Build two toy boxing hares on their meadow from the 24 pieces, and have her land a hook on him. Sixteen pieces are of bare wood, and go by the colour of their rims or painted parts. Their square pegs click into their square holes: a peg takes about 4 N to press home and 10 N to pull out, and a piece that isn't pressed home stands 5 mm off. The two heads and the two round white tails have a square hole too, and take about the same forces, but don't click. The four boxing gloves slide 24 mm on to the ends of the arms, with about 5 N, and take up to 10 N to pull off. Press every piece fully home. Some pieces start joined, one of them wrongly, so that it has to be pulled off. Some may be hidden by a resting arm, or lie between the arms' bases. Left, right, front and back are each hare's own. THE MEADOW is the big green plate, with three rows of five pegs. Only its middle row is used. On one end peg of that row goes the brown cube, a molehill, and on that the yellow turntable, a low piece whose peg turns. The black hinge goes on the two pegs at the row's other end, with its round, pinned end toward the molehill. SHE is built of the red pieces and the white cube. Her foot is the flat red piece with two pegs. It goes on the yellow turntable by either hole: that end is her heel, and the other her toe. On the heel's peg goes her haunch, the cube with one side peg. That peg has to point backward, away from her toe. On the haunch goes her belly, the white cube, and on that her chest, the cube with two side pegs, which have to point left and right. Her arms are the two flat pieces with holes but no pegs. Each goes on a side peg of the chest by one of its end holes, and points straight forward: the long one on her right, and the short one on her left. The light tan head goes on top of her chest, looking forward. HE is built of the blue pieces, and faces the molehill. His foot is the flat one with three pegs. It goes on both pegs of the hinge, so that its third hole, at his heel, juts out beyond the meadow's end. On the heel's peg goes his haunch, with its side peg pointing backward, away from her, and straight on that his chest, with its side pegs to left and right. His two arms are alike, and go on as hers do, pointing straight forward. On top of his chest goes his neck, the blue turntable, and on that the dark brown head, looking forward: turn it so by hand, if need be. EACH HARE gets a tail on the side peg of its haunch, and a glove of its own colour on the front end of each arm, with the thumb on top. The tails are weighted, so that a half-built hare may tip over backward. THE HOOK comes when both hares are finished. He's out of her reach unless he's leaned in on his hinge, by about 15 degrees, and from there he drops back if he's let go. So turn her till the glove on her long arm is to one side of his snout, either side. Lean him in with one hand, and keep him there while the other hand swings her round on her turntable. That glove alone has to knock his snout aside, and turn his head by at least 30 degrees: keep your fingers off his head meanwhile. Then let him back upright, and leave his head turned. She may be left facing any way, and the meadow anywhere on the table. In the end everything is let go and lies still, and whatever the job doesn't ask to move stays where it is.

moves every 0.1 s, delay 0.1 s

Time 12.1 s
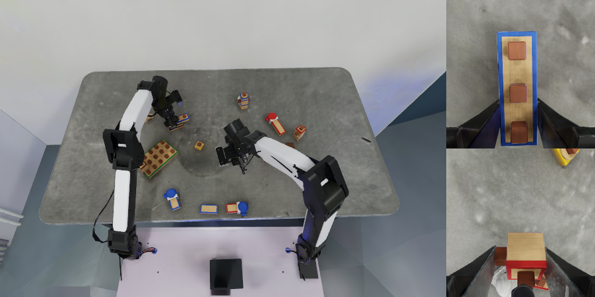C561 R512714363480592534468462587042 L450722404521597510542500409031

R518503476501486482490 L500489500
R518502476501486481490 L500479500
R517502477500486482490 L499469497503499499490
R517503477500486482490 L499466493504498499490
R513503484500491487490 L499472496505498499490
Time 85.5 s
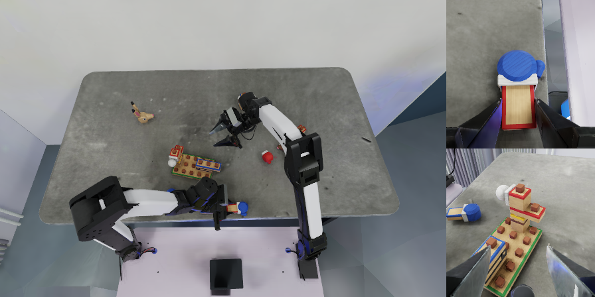C561 R492695366414541470469505595053 L513724310570571505507500400031

L500501500500500501470
L499501501500500501471
L499501500
L499491500
L499482500
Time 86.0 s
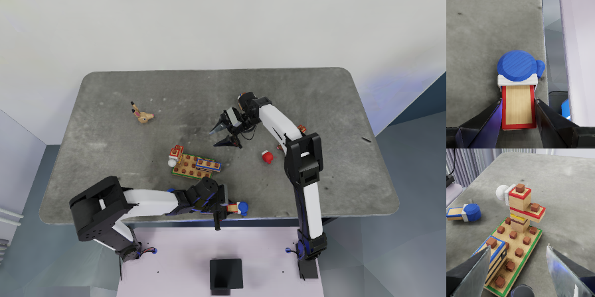C561 R492695366414541470469505595053 L513724310569572505507501400031

L499469501
L498463502501500499490
L498474501
L491478506503500498490
L484475511506500496490
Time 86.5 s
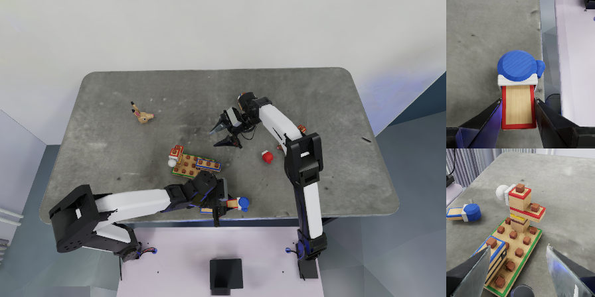C561 R492695366414541470469505595053 L512711311570571507508502400031

L483468514508501495490
L480471511508502495490
L478472510508502495490
L478471511509501495490
R500493496497501499500 L477473508509501496490
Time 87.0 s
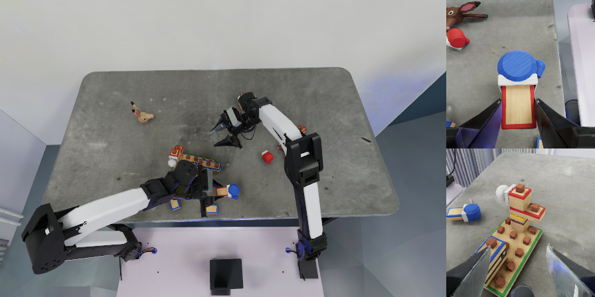C561 R492695366414541470469505595053 L502697318575564517510514402031

R500486493494503499500 L476472506510501496490
R500480490492505498500 L476471505510502496490
R499469485488507497500 L470466504512501496490
R499462480485509496500 L465460504515501495490
R500456477483510496500 L465458505518501495490
